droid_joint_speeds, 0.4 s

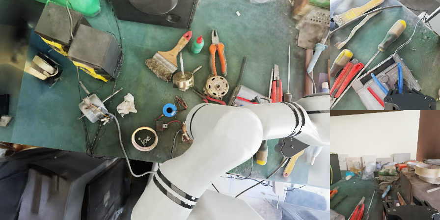R joints -10 122 -55 -104 -103 -61 118, 421 -330 148, 93 24 -27, 25 -97 0, 64. L joints -100 -101 150 53 81 77 -116, 326 -26 52, 0 0 -100, -74 67 0, 20. Camera 235 240 692, 5 0 -100, 31 -95 2

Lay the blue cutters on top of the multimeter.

[0.00, 0.00, 0.00, 0.00, 0.00, 0.00, 0.00, 0.00, 0.02, 0.25, -0.04, 0.33, -0.05, 0.08, -0.13, 0.66]
